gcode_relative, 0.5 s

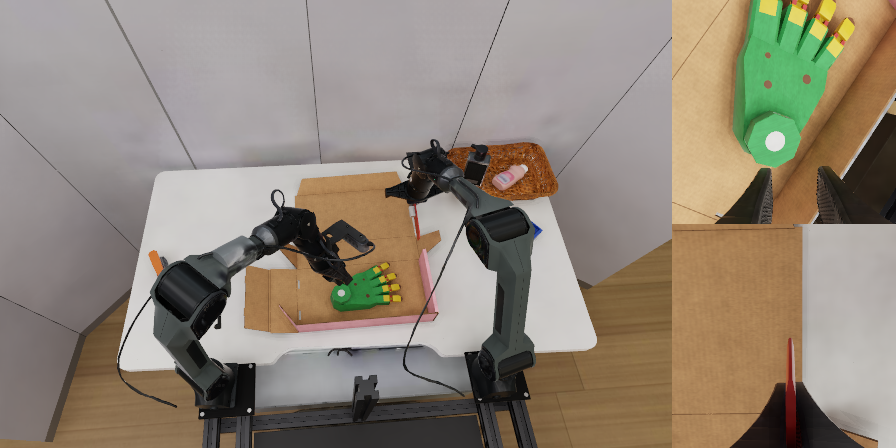R 439 -187 97, 15 2 -99, 4 -100 -1, 2. L 211 28 148, -16 -33 -93, -72 -61 34, 24. Camera -147 23 1051, 48 0 -88, -4 -100 -2

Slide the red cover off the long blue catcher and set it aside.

T1 G91 G1 X-6.6 Y-4.7 Z-41.3 A0.0 B-0.3 C-0.2 S0.0
T2 G91 G1 X-38.0 Y-4.5 Z-18.4 A9.0 B-5.5 C-17.5 S28.4
